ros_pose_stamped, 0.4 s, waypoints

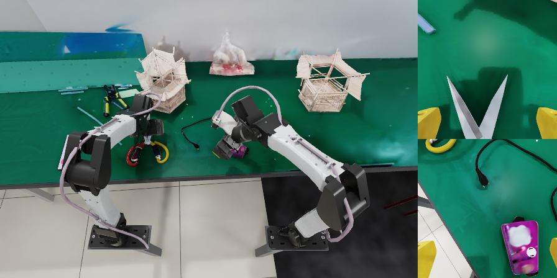R 305 -54 166, 27 49 -83, 87 -50 -1, 93. L 419 254 36, 40 4 -91, 12 -99 1, 77. Camera -112 -1 929, 48 0 -88, 0 -100 0
right_pose: {position: {x: 0.3050, y: -0.0545, z: 0.1662}, orientation: {x: -0.828, y: -0.479, z: -0.250, w: 0.149}}
right_gripper: {position: 0.0934}
left_pose: {position: {x: 0.4188, y: 0.2540, z: 0.0356}, orientation: {x: -0.976, y: -0.058, z: -0.207, w: 0.009}}
left_gripper: {position: 0.0773}

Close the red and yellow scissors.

right_pose: {position: {x: 0.3051, y: -0.0544, z: 0.1662}, orientation: {x: -0.828, y: -0.479, z: -0.250, w: 0.149}}
right_gripper: {position: 0.0940}
left_pose: {position: {x: 0.4121, y: 0.2604, z: 0.0129}, orientation: {x: -0.980, y: -0.057, z: -0.188, w: 0.014}}
left_gripper: {position: 0.0759}
